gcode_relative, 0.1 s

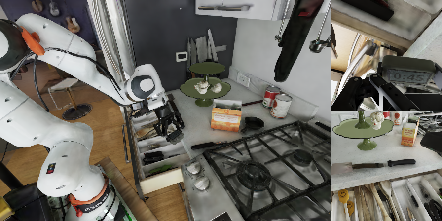R 386 -53 65, 2 -44 -90, 100 3 1, 72. Camera 28 -482 592, 50 66 -56, 75 -65 -10

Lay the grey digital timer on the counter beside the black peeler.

G91 G1 X14.9 Y-1.6 Z-0.1 A-0.3 B0.2 C0.2 S32.4
